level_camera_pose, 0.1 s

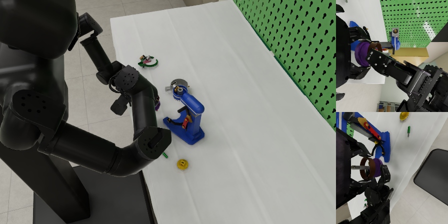R -72 897 767, 35 87 34, -70 0 72, 69. L -66 935 765, 73 -1 -69, -69 -1 -73, 72. Camera 1050, 0 79 61, 100 0 0
R482724442535587534430500572069 L484734441573499431431499427072

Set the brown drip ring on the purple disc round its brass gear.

R482726441535587534429501571057 L484734441573499431431499427060
